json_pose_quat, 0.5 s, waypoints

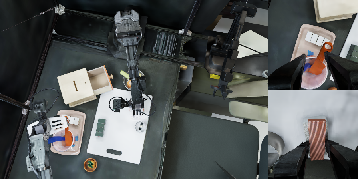R -137 -107 42, 0 0 -100, 19 -98 0, 24. L 201 48 245, 16 -40 -90, -91 -41 2, 29. Camera -154 107 1286, 4 -24 -97, -98 -20 1
{"right": {"position": [-0.137, -0.107, 0.042], "rotation": [0.002, -0.995, -0.095, 0.001], "gripper": 0.024}, "left": {"position": [0.201, 0.048, 0.245], "rotation": [0.128, 0.821, -0.527, 0.179], "gripper": 0.029}}

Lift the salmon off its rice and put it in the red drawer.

{"right": {"position": [-0.137, -0.104, 0.036], "rotation": [0.117, -0.988, -0.096, 0.011], "gripper": 0.013}, "left": {"position": [0.200, 0.050, 0.262], "rotation": [0.139, 0.817, -0.525, 0.195], "gripper": 0.030}}
